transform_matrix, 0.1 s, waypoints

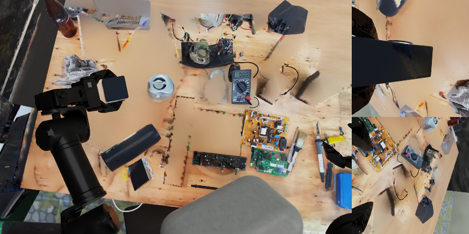R 264 -453 183, 75 29 -60, 37 -93 2, 92. L 533 162 153, 25 -59 -76, 95 2 30, 71. Camera 164 49 1202, 23 -5 -97, -20 -98 0
right matrix: 0.552 0.374 0.745 0.264 0.237 -0.927 0.290 -0.453 0.799 0.016 -0.601 0.183; gripper: 0.092
left matrix: 0.160 0.954 0.254 0.533 0.805 0.023 -0.592 0.162 -0.571 0.299 -0.764 0.153; gripper: 0.071

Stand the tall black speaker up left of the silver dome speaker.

left matrix: -0.039 0.983 0.177 0.539 0.740 0.148 -0.656 0.158 -0.672 0.106 -0.733 0.150; gripper: 0.049
